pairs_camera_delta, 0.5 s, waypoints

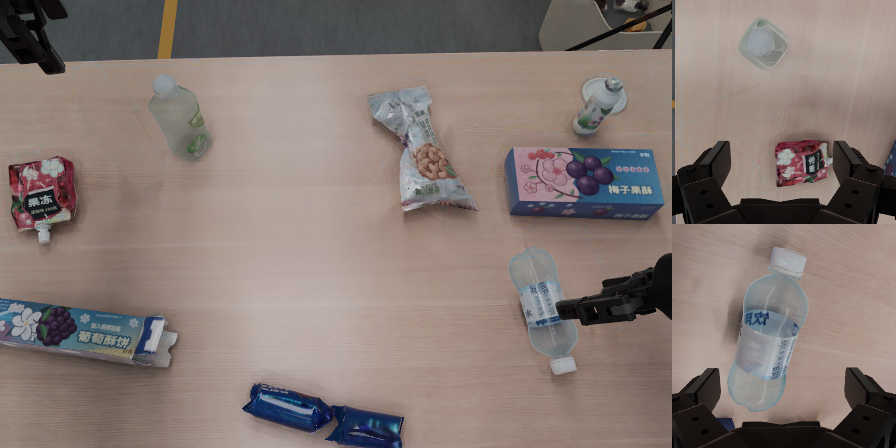R 306 91 676, -45 21 87, -84 23 -49, 85. L -313 -207 615, 1 39 92, 15 91 -38, 70. Camera 772, -1 -41 -91

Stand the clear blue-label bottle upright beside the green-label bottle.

R: position x=+3 y=+17 z=+25 rotation rx=-4.8 ry=+6.3 rz=+12.9 | L: position x=+0 y=+6 z=-5 rotation rx=-1.1 ry=+1.0 rz=+1.2 grip=-1
